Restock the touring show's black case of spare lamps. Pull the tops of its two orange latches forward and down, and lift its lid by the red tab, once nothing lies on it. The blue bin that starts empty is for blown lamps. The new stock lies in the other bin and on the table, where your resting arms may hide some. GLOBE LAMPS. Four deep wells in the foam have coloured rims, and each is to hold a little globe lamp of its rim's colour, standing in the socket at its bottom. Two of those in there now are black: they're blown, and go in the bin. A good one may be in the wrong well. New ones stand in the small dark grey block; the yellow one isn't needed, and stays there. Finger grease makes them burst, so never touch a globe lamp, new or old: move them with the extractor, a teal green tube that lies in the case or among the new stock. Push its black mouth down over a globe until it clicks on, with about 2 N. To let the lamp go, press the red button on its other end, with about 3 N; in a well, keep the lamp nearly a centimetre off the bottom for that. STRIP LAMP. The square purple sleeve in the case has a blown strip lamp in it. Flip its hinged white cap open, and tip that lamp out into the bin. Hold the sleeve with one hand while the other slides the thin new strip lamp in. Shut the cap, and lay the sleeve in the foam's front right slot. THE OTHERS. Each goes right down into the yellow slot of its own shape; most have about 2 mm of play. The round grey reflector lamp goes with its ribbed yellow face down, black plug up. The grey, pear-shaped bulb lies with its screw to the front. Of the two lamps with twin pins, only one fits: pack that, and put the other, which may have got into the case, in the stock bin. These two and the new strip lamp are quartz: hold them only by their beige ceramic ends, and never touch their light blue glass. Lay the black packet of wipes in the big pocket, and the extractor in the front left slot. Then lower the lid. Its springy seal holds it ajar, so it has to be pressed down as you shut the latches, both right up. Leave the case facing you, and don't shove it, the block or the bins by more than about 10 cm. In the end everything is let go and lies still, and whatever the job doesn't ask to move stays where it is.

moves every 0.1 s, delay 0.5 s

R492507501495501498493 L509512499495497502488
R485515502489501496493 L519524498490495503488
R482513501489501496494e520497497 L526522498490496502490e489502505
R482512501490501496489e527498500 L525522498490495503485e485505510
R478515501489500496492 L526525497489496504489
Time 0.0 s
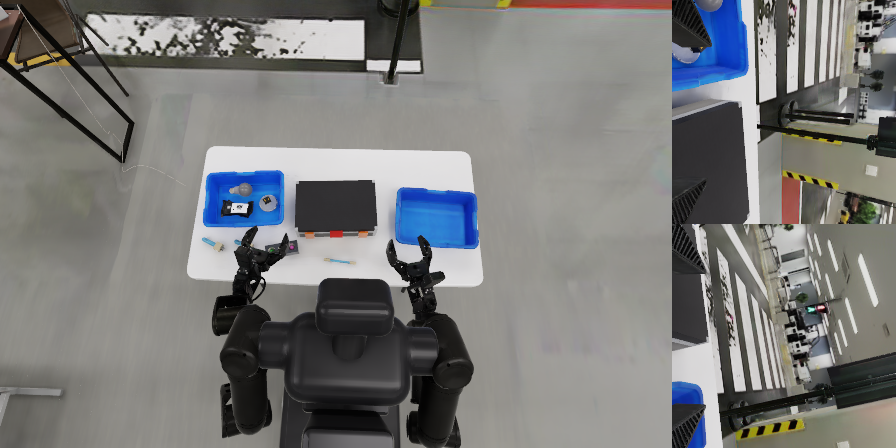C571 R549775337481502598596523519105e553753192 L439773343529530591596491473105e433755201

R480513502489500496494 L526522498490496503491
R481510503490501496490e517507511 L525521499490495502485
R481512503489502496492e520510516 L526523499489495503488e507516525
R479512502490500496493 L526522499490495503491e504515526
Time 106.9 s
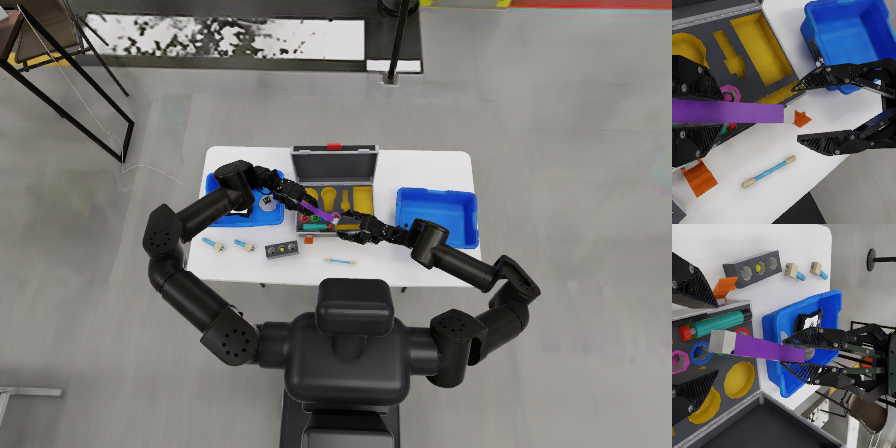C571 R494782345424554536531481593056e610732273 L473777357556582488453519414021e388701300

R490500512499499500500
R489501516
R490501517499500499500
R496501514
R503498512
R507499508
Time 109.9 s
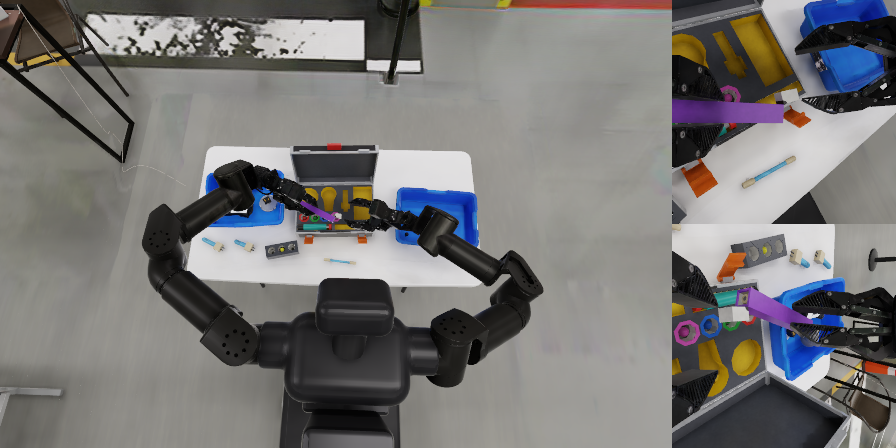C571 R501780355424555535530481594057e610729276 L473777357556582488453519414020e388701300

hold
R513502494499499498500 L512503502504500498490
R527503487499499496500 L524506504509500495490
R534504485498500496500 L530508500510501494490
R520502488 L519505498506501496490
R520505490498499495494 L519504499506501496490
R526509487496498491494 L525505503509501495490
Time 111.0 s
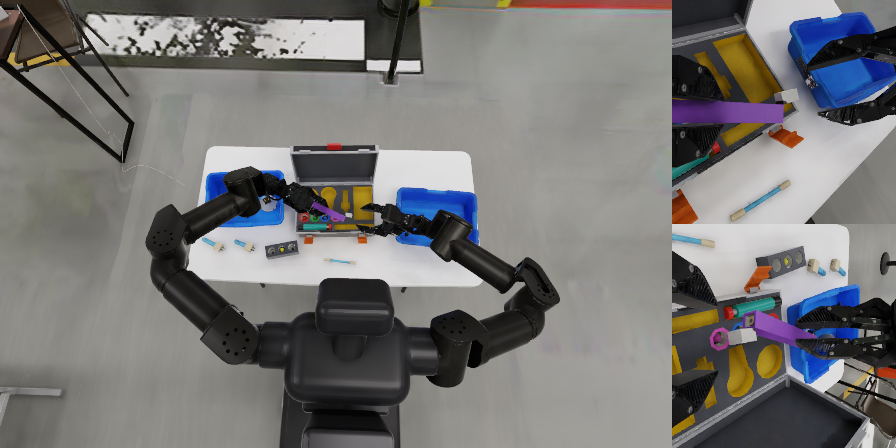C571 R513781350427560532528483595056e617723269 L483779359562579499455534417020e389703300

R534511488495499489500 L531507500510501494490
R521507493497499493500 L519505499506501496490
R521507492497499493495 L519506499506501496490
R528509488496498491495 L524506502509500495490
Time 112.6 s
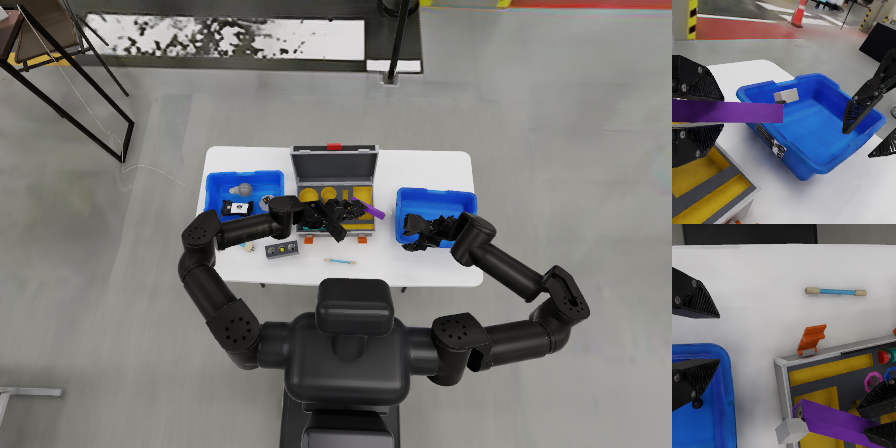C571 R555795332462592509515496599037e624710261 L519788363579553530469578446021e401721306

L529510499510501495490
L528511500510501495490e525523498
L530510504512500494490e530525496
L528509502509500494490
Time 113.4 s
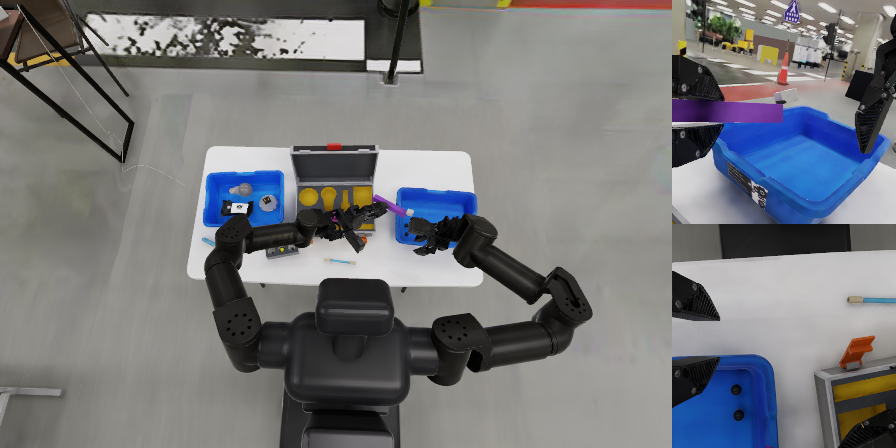C571 R565799328473596504514500599033e624708260 L541793366587529541482594471021e417733308

L505505498511500516490
L508503494510501515490
L507503494510502515490
L506504495510501516490e509496503
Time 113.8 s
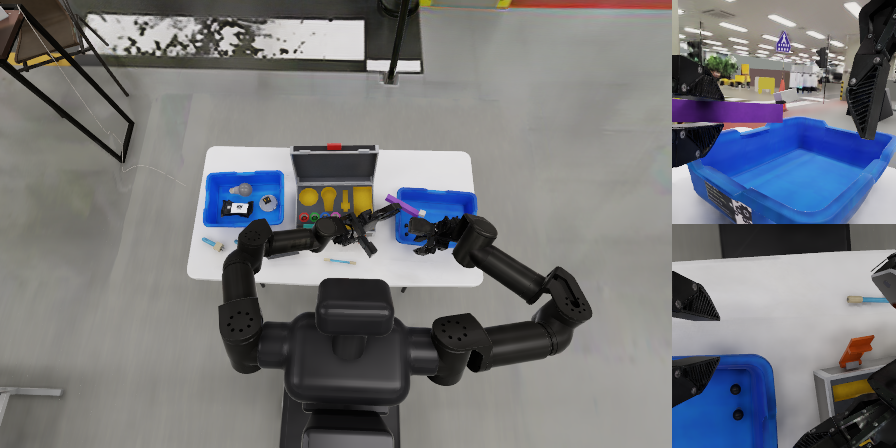C571 R565799328473596504514500599033e624708261 L553796366587520545483598488021e429739308

L506503496511501516490e511497503
L507503495510501515490
L509495494509501514490
L511486493508500512490
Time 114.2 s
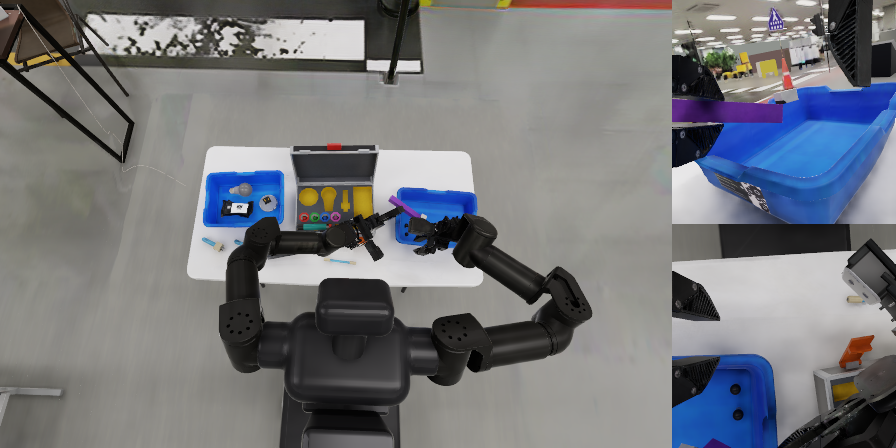C571 R565799328473596504514500599033e624708261 L555800365581533549461592502021e433737310

L510478493508501511490
L508476494507501511490e507488506
L501475501505501507490e497491505
L497478504503500502490
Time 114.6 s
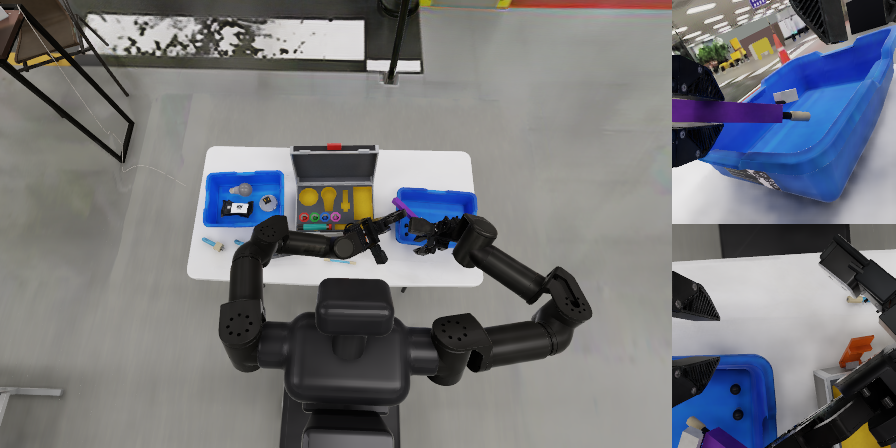C571 R565799328473596504514500599033e624708261 L557802364572543554441580515021e438735312

L492483507502499502490
L495489503
L496490503
L495492503501500501490
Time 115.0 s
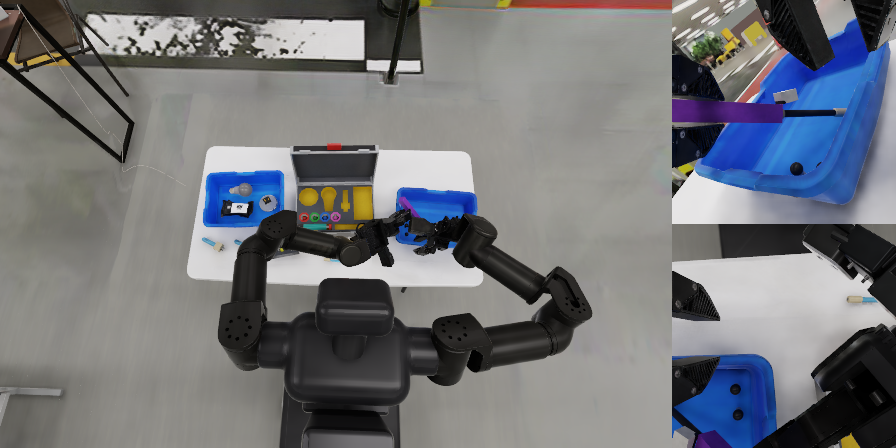C571 R565799328473596504514500599033e624708261 L560794362565549558430567522021e442730315

L496491504e493501499
L497491503501500501490e493503499
L496493503
L496493502501500501490
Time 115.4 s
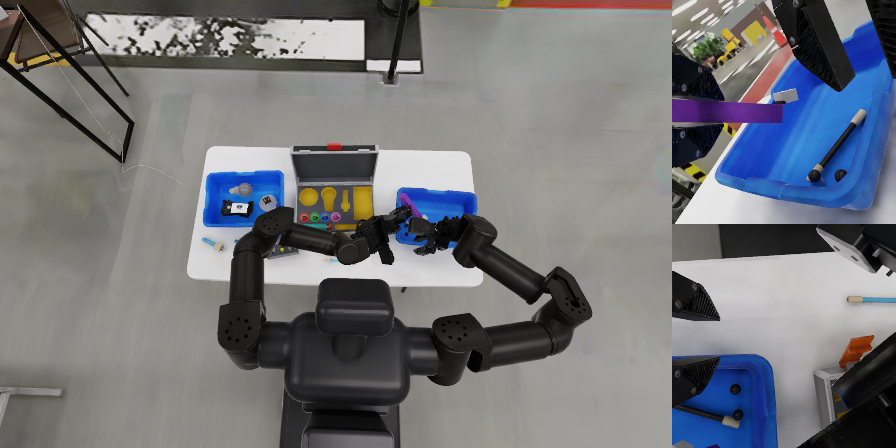C571 R565799328473596504514500599033e624708261 L559788363564549559428565523021e440727316

L496493503
L497495503
L498498502
hold
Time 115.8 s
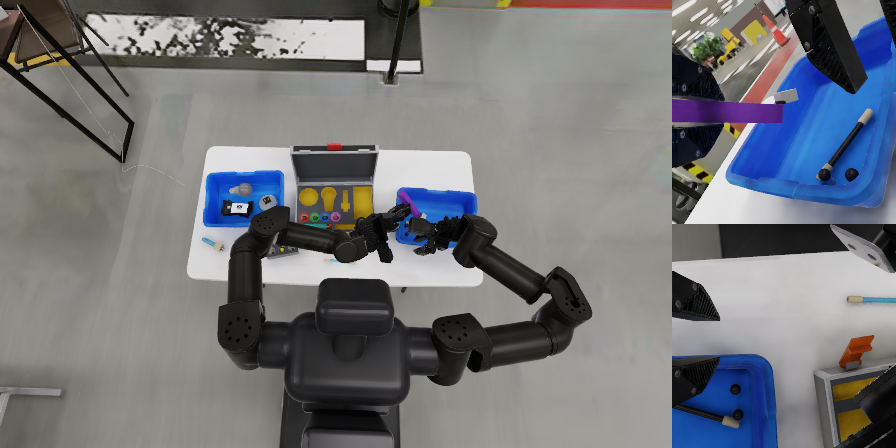C571 R565799328473596504514500599033e624708261 L557785364563549560427564524021e438727316

hold
hold
hold
hold
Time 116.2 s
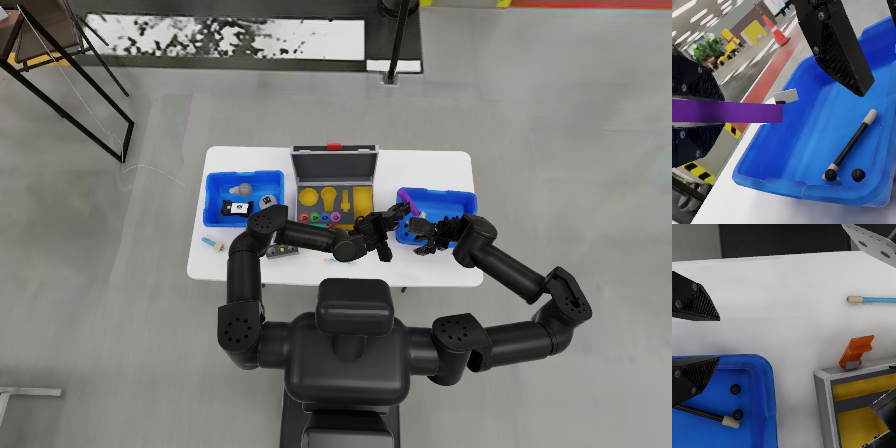C571 R565799328473596504514500599033e624708261 L556784364563549560427563525021e436726316

L490501496496495495490
L479502493492490490490
L474506489489488488490
L475505489490488488490
L476504489490488487490
L476504488490488486490e480527478
L475504488490488486490e481527476
L475504489491488486490
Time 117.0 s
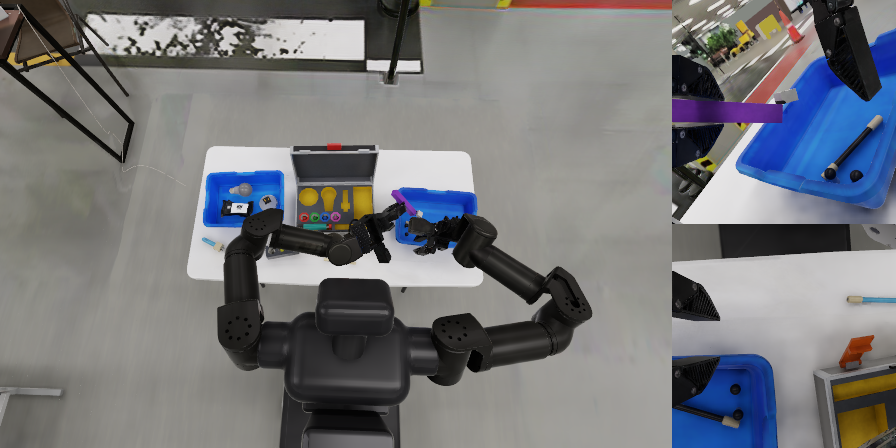C571 R565799328473596504514500599033e624708261 L550783363561548563431571513021e432730314

L475504490491488486490
L475504489490488486490
L475503489491488486490
L475503489491488485490
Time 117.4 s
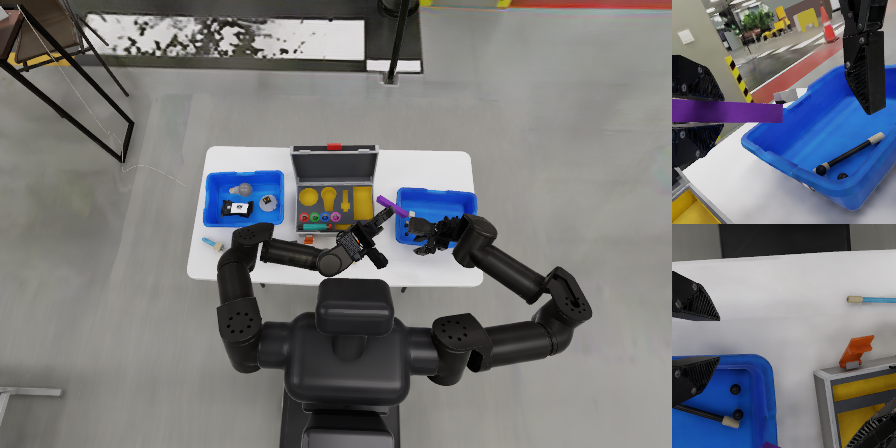C571 R565799328473596504514500599033e624708261 L540784360559545567445583492021e424739307

L475505489491489485490
L474504490492489485490
L474504490492488485490
L474504490492488485490
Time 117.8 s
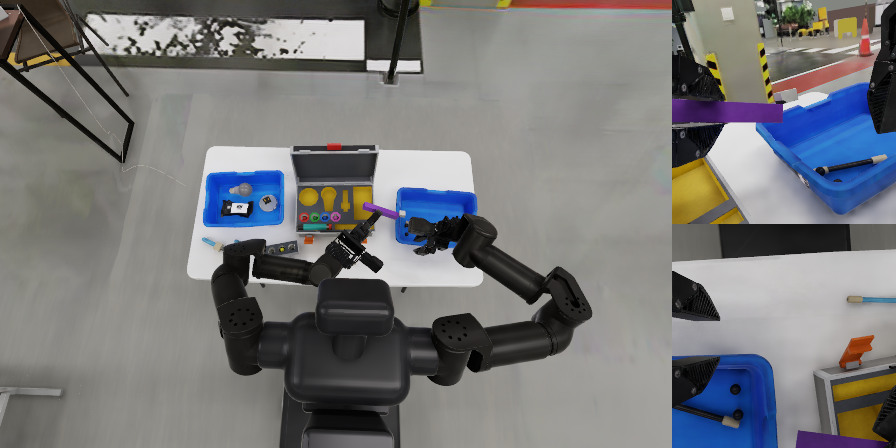C571 R565799328473596504514500599033e624708261 L530785357555543572465590473021e417747297

L474503490492489484490
L473503491492489484490
R487505497 L477503492493491487490
R473511495 L481503493495492489490
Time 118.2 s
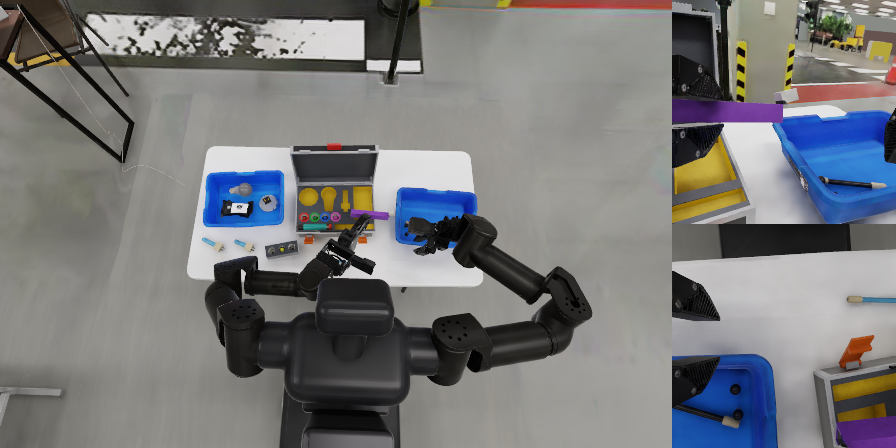C571 R565799328473596504514500599033e624708261 L519786353552539576490591460021e410753285

R463514492 L483502494496493490490
R475510494 L488503495497496493490
R476509494 L488502496497495493490
R472512494 L486501495496494491490
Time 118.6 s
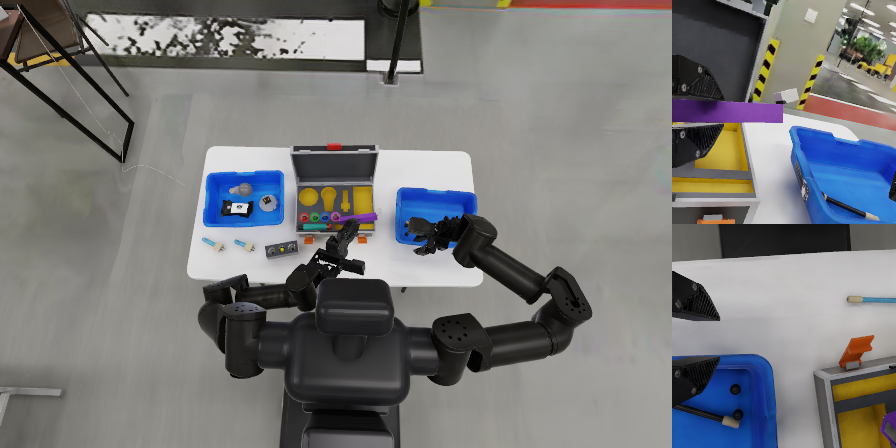C571 R565799329473596504515499599033e624709261 L509787349549537579517585451021e404757271

R464514491 L483502494496494490490
R476510493 L487502496497495493490
R477510494 L487503496497495493490e496500479
R472512495 L487501495497495491490
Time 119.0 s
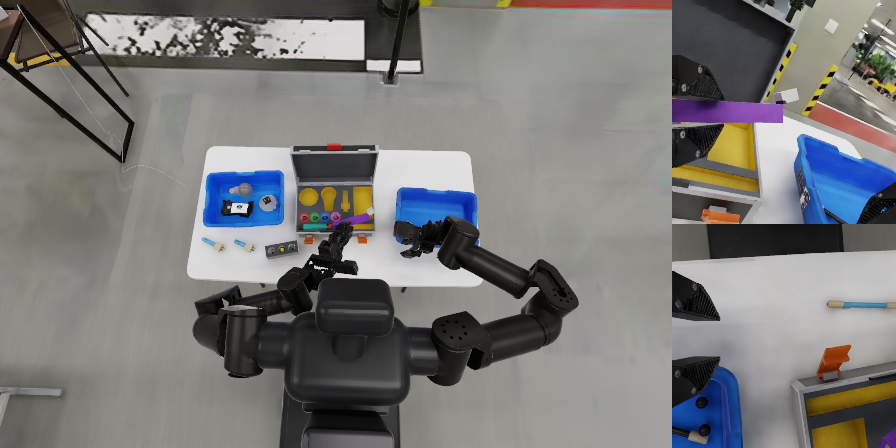C571 R553803327473596505514499599033e621715267 L503788348547534582531580448021e401758261

R464514492 L483503494496494490490
R477510494 L487502496497495493490
R478511494 L487502496497495493490
R473513495 L486502495497495491490
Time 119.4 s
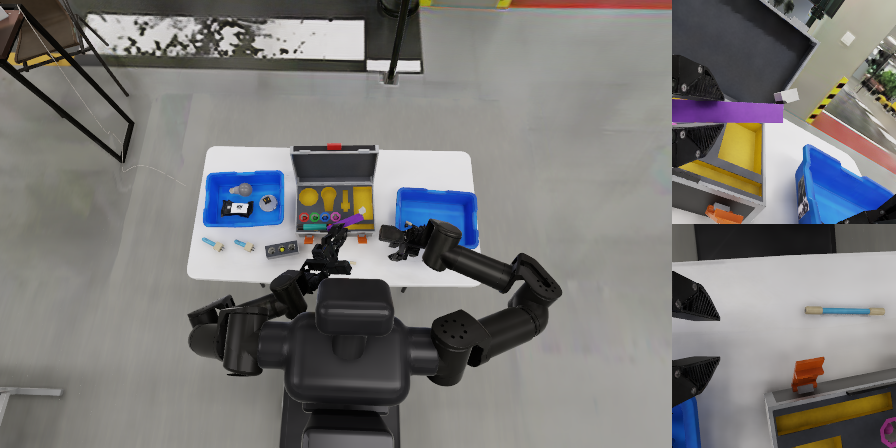C571 R542807325473596505514499599033e616721273 L498788346545533583544573448021e398758254

R465514492 L482503494496494490490
R478510495 L486504496497495493490
R479510495 L487504496498496494490
R478512496 L487503495498496492490
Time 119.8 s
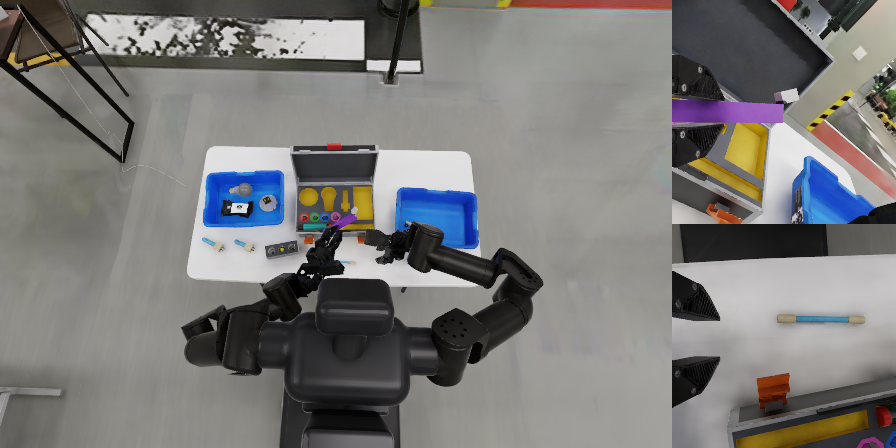C571 R531811323473596505514499599033e610728278 L493788344543531585556564448021e396756246

R475511493 L486504495497496493490
R482510495 L489504496497496495490
R485508496 L491503497498497496490
R492506497 L495502498499498497490
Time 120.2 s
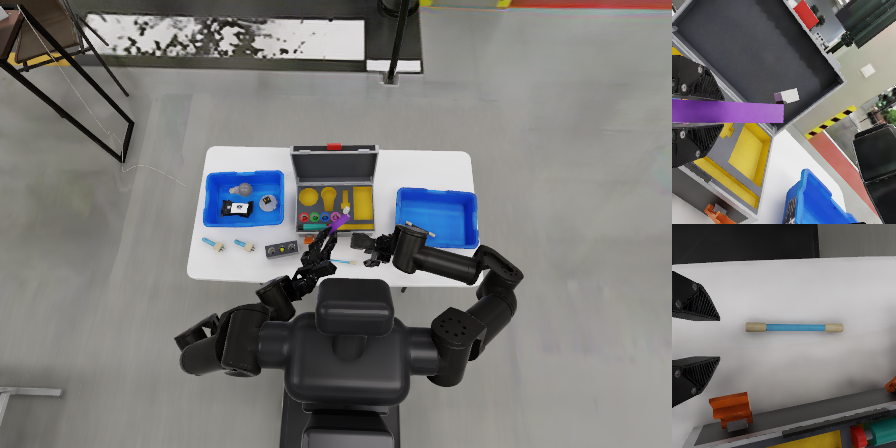C571 R520816321473596505514499599033e602735283 L488788343541529586567554450021e394754240

R498503498e499497504 L492503498499497496490
R501502500e502495504 L491503497498497495490
R502500503 L490504496498497495490
R503501502 L491503497498497495490
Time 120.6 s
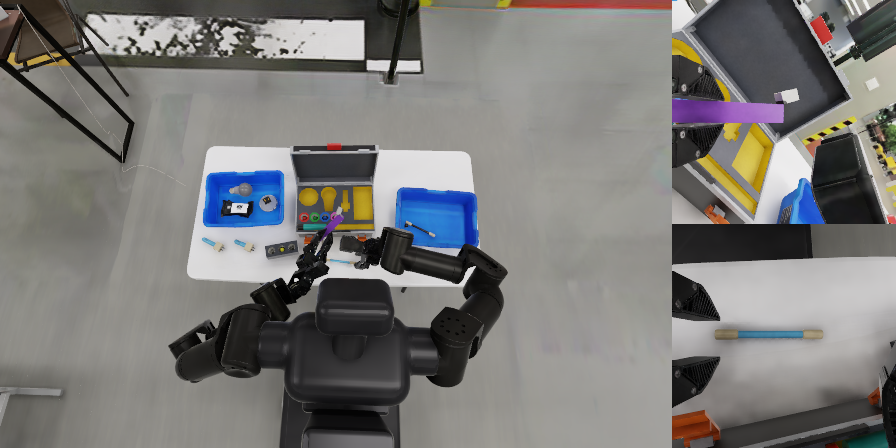C571 R511819320473596505514499599033e595740285 L484789341539528588574546452021e392752236

R502501500 L491504497498497496490
L491503497498497496490
L492503497498497496490
L495503498
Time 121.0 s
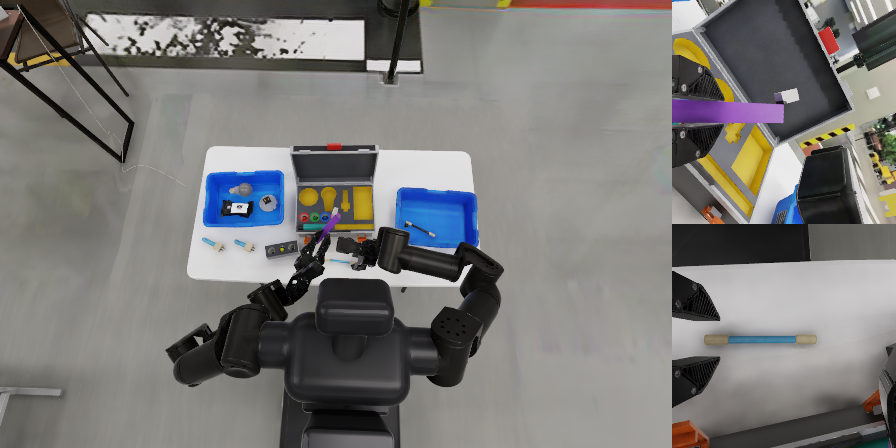C571 R509820319473596504514500599033e593740286 L481789340538527588579540453021e391751233

Re502495503 L497503499
Re502495503 L499502499
R501499503 L499502499
L499502499
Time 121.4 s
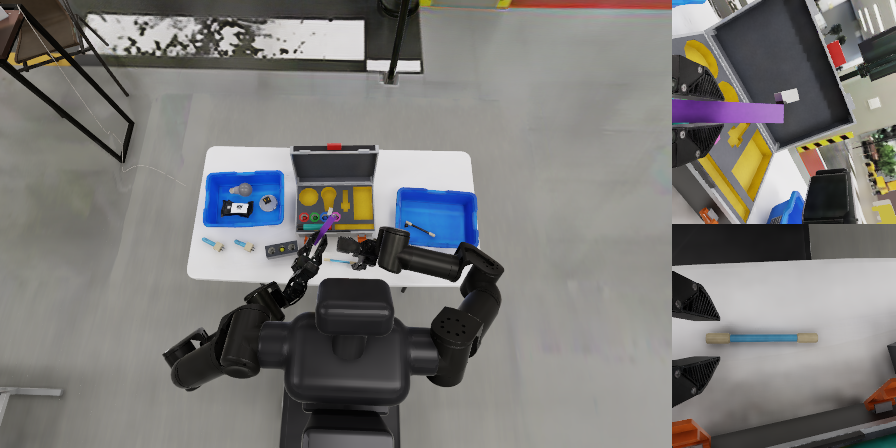C571 R509820319473596504514500599033e593740286 L478789339537526589583534456021e390749231

L499502499
hold
hold
hold
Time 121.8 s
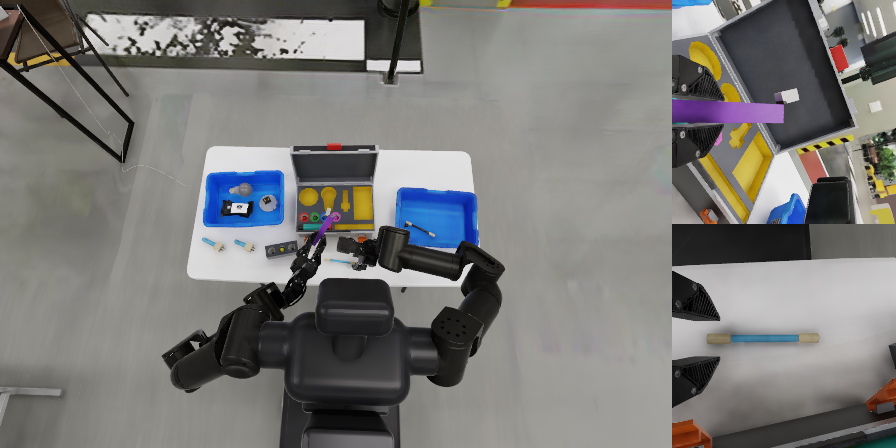C571 R510820319473596504514500599033e594739287 L478789339537526589584532456021e390749230

hold
R501503500
R501506500
R501506499
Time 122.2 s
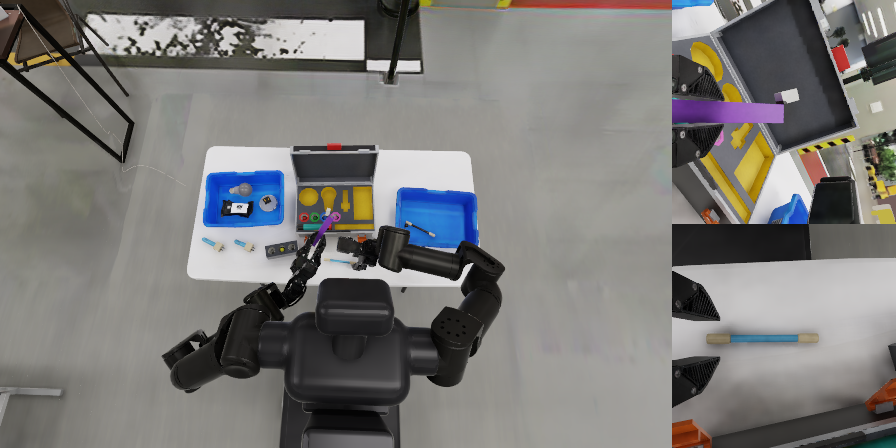C571 R510820319473596504514500599033e594739287 L477790339536526589584532456021e390749230

R501507498
R501508498
R502507498499499500500e502495503
R502506498e502494503
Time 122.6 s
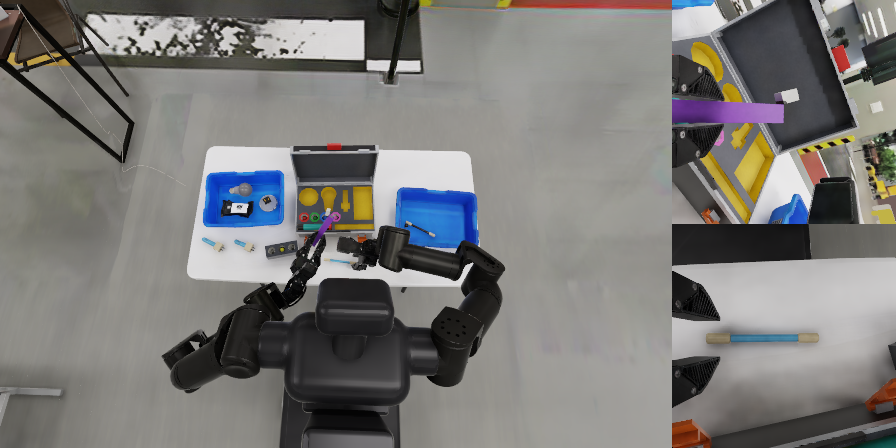C571 R510821319473596504514500599033e594739287 L477790339536527589584532456021e390749230

R503506501
R501506500
R501506499
R501507498
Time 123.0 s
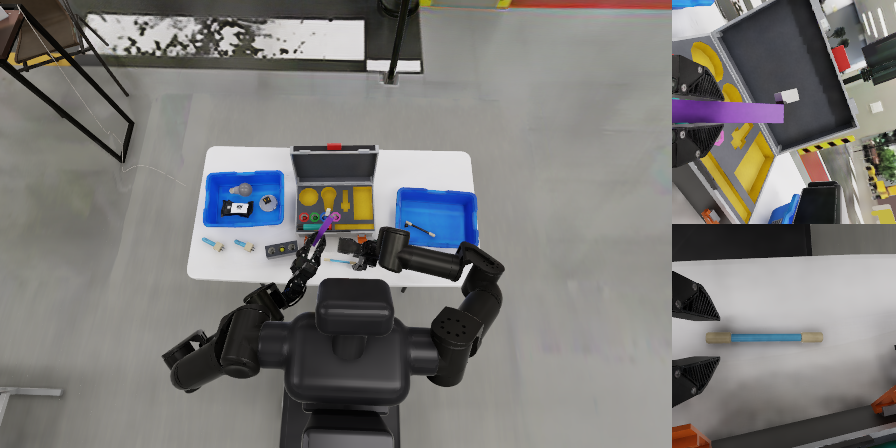C571 R510823319472596504514500599033e594739287 L477790339536527589584532456021e390749230

R500507498
R501507499
R500507499
R499506498
